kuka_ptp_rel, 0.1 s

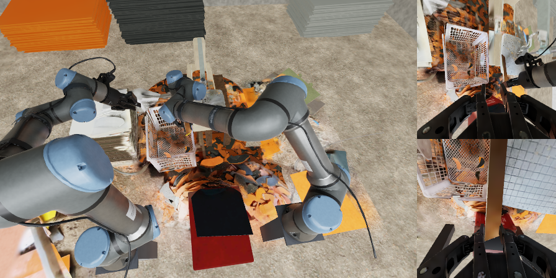R joints -43 -136 -69 -80 99 37, 537 56 17, -29 -8 -95, 14 -99 4, 30. L joints -71 -97 -110 -60 56 13, 576 281 195, 22 -52 -83, 1 -85 53, 31. Camera -74 17 934, 50 -6 -86, -13 -99 0

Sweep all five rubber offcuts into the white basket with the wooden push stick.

R: PTP_REL {A1 -0.02, A2 0.28, A3 0.24, A4 -0.46, A5 0.00, A6 -0.02}
R: GRIP(0.4)
L: GRIP(30.8)
